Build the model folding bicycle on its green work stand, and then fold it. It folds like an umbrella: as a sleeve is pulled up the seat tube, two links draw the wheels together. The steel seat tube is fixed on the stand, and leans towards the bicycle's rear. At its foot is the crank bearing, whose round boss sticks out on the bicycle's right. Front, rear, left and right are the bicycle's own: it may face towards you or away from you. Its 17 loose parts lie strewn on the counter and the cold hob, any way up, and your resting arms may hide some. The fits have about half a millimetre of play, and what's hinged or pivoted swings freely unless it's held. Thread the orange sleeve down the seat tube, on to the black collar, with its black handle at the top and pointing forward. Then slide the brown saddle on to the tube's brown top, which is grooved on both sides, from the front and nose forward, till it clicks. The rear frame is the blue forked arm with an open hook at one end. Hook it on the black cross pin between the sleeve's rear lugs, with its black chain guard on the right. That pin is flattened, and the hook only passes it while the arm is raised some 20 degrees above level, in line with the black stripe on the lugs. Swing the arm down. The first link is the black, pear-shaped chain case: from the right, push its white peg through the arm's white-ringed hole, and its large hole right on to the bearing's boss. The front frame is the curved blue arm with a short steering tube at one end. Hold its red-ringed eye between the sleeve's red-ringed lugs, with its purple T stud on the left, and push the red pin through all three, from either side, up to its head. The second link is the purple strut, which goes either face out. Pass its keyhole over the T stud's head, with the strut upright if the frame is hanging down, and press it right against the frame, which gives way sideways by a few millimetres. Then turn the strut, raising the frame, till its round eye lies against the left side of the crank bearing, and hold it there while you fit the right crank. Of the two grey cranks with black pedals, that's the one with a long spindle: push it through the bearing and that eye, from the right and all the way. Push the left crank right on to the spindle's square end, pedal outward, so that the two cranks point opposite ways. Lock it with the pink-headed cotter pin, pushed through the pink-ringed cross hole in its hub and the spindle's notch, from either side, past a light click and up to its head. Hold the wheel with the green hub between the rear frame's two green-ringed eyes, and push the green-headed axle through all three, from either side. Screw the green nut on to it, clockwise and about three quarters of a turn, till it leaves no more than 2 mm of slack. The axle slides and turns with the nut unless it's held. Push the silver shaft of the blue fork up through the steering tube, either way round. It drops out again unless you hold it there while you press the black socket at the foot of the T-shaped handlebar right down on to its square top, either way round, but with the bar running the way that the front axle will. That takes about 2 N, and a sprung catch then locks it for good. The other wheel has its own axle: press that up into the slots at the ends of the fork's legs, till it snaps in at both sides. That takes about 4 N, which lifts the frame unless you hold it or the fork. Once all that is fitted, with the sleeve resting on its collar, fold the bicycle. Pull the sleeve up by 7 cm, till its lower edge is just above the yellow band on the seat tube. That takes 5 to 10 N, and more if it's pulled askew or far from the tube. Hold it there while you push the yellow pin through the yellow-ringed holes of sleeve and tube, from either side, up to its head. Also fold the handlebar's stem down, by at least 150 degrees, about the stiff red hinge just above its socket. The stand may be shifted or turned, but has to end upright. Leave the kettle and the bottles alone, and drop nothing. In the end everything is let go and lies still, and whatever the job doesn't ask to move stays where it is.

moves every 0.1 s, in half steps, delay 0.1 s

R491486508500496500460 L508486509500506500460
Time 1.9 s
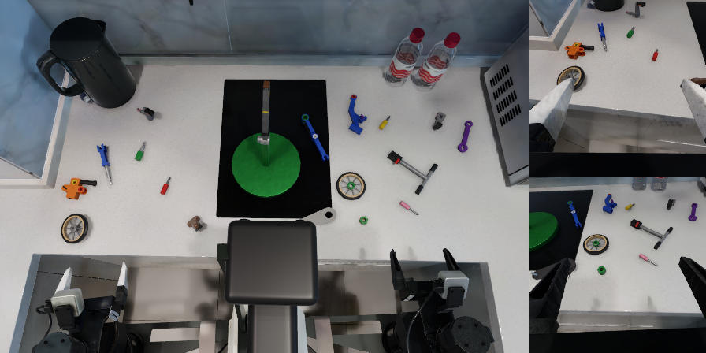C571 R582688270498528596600504501101 L413689263488532594599503512100

R485470514501492498460 L515470517503512499460
R476440536499486496460 L532444537503524499460
R465420552499480496460 L544426552503532499460
R465408577499476496460 L556412576501540496460
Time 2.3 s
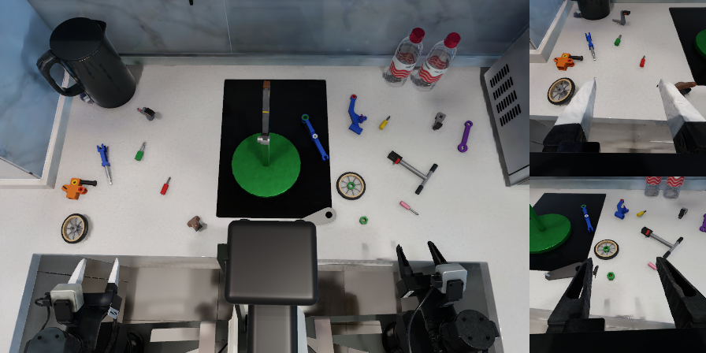C571 R577680274487528595599503512048 L418682268499530595600502500049

R472408594499476496461 L563408593501546496460
R476428589499474497477 L566424596499544497476
R487448575501478498494 L561442593499540497493
R515472551499498496500 L551464571499532497500
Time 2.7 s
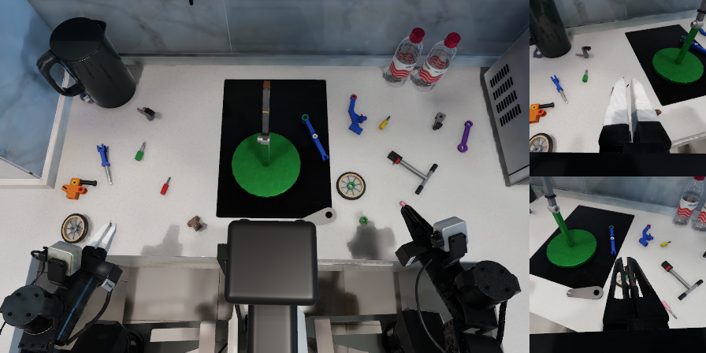C571 R569664289469527591595501532000 L431665283529527592595500469000

R512486529 L526480557500516500500
R503494511 L514492530500510500500
R499496504 L505496512
L496498507
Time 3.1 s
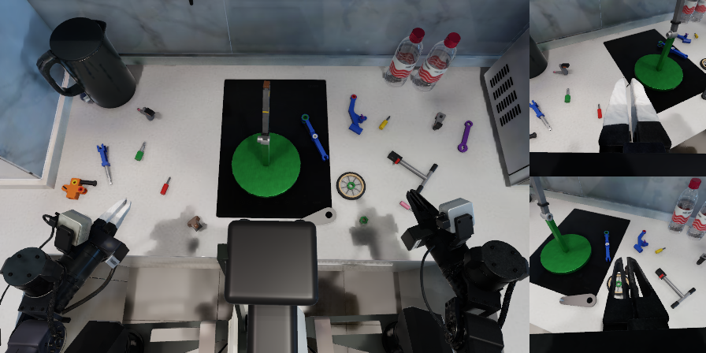C571 R571661294469528591595500532000 L437661291541527587590499457000

L499496504
L499496504
L499496504
L499496504
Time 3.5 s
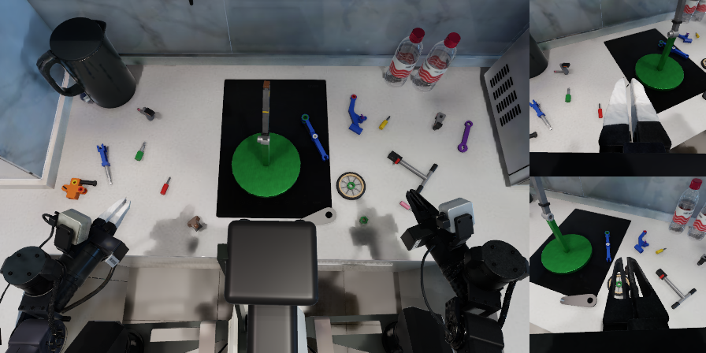C571 R571661294469528591595500532000 L437661292541527587591499458000

L499496504
L499496502
L499496502
L499496502
L499496502
L499496504
L499496502
L499496502
L499496502
L499496502
L499496502
L499496502
L499496502
L499496502
L499496502
L499496502
L499496502
L499496502
R493494515501492503540 L499496502
R487490527501488503540 L499496502
R479486560503478503529 L499496502
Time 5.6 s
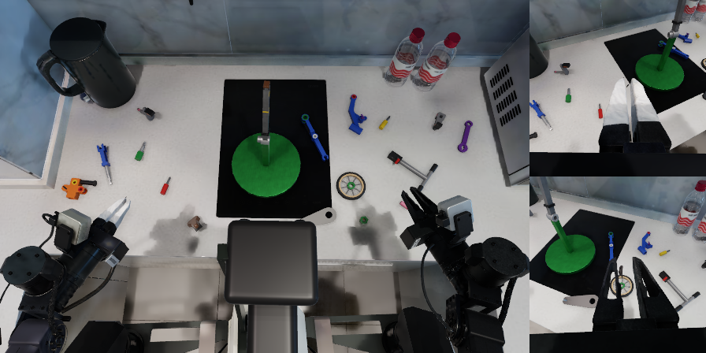C571 R570661296466527590594501535021 L437661292541527587591499458000

R463480583505466506509 L499496502
R449496610503458509500
R434508622505452510500
R418534619503448509500
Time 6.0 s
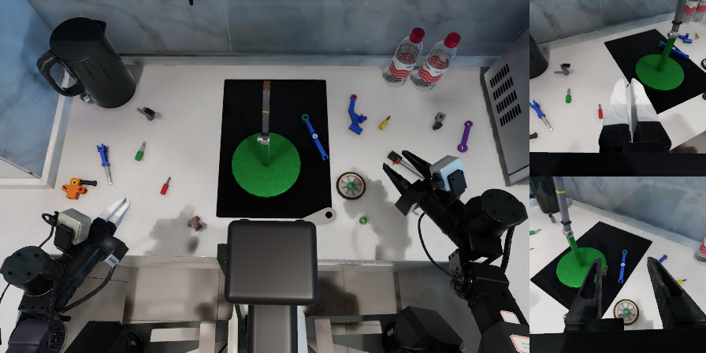C571 R562657313444522580582502557039 L437661292541527587591499458000

R411550615503450509500
R403572595505452512500
R397584581505452512500
R390602555503454509500
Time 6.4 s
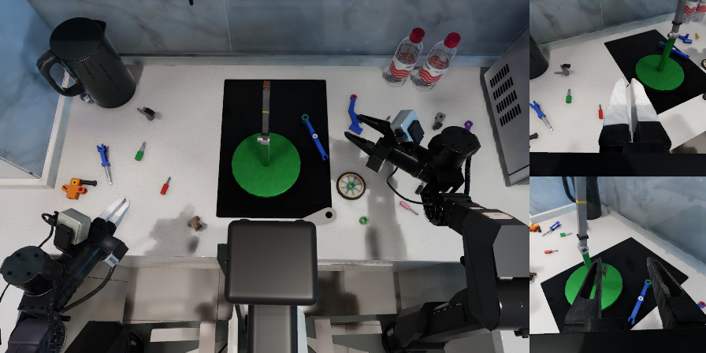C571 R545666333419513557558503581039 L437661292541527587591500458000

R388606542505456510500
R388612517505458510500
R392618504505460510500
R404610484506466508500
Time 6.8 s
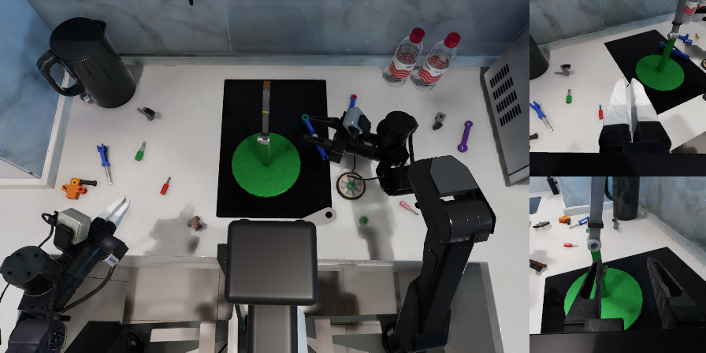C571 R524686340405505531531502595039 L437661292541527587591500458000

R419598478504470508500
R442570477503478505500
R461544484503486503500
R480518491503494503500
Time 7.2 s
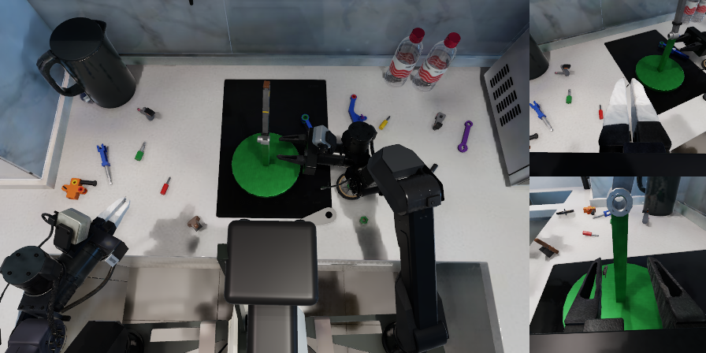C571 R510704336401501513513502599039 L437661292541527587591500458000

R490502497
R496496499
hold
hold
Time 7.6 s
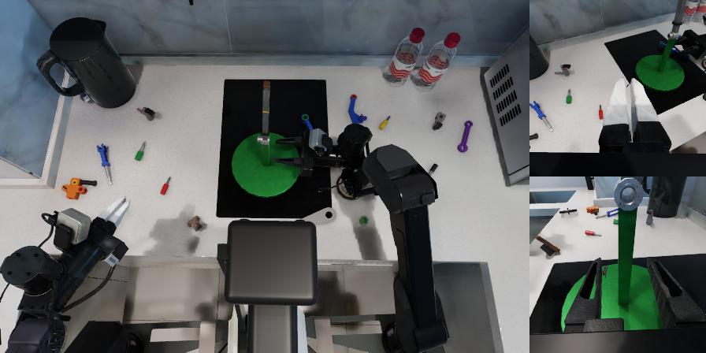C571 R509705336401500511511500599039 L437661292541527587591500458000

hold
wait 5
R491502501
R482502503
R463504503
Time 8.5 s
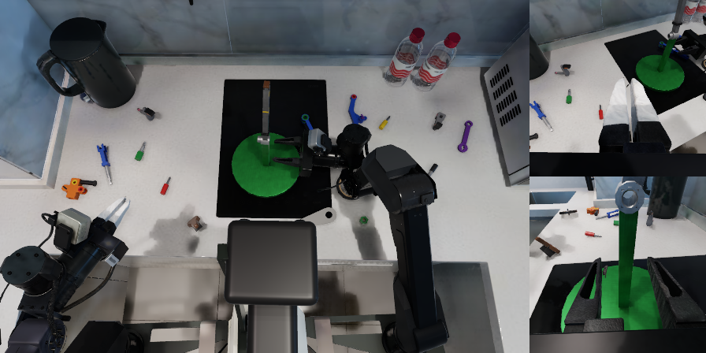C571 R507704336401499511511499599039 L437661292541527587591500458000

R451506503496500499500
R454506500
R464504501
R482504503
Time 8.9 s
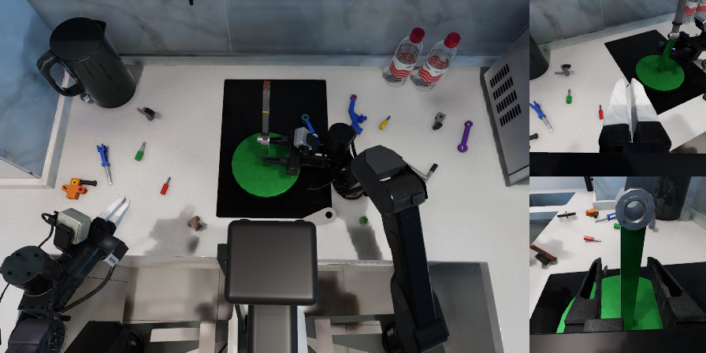C571 R499705336401500512512501599039 L437661292541527587591500458000

R494504500
R498504499500500500461
R500504500500500500461
R500504500501500498476
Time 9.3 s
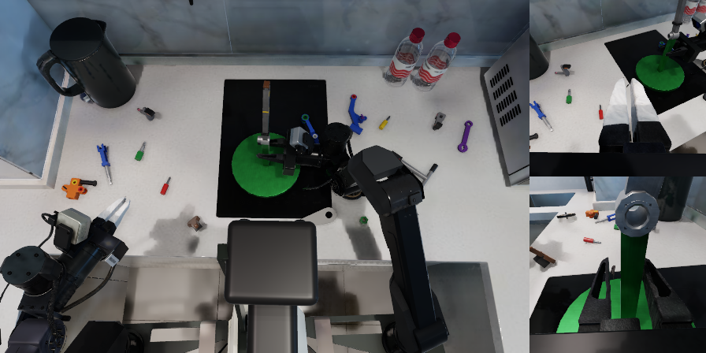C571 R498705336401500511511501599020 L437661292541527587591500458000

R500504500501500498486
R500504500500500500485
R500504500500500500485
hold
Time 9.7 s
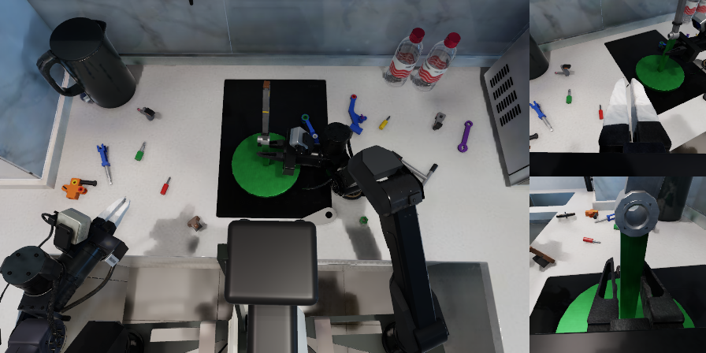C571 R498705336401500511511500599016 L437661292541527587591500458000

hold
R500504500
hold
hold
hold
R500504500
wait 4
R497478501506500502490
R496454505513498506490
R496432507518498508490
R495414509524500510490
R495418503522498509490
R493424496522494509490
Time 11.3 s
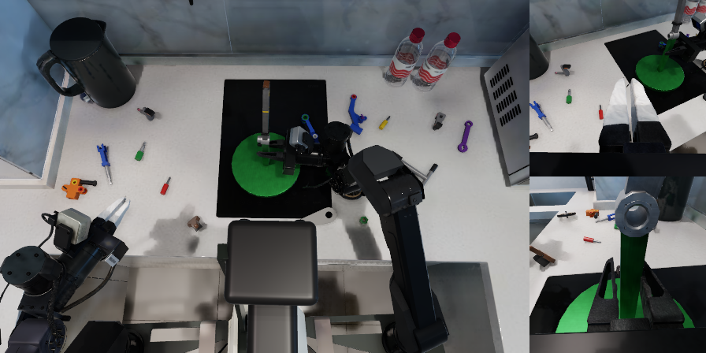C571 R498705336401500511511500599016 L437661292541527587591500458000

R493424489522492509490
R491426482520488510490
R489428474520482510490
R488428465520478510490
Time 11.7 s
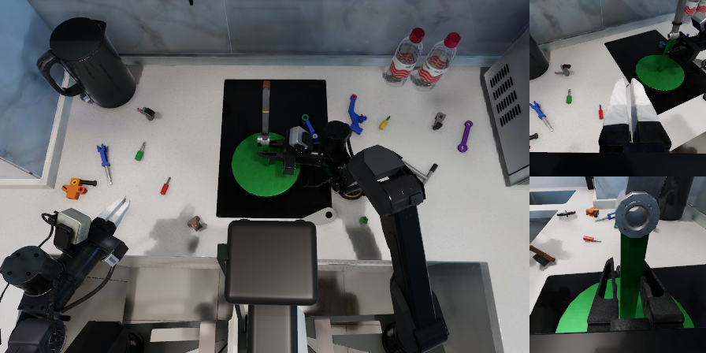C571 R498705336401501510510500599016 L437661292541527587591500458000

R487430456520474510490
R486432452520474510490
R484432451520474510490
R483434448518472510490
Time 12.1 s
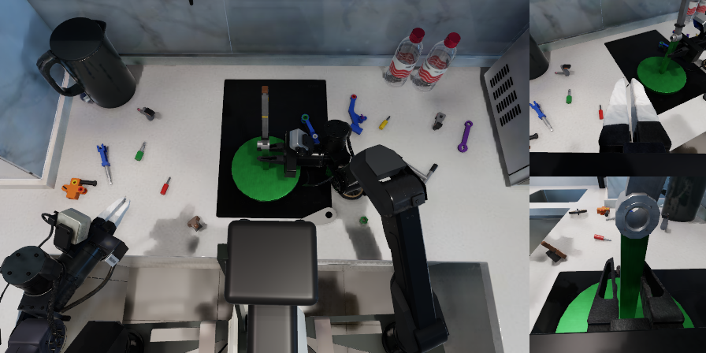C571 R498705333400501503503500600016 L437661292541527587591500458000

R483434448517472512490
R480434450517472512490
R482436452519474512490
R482436452517474514490
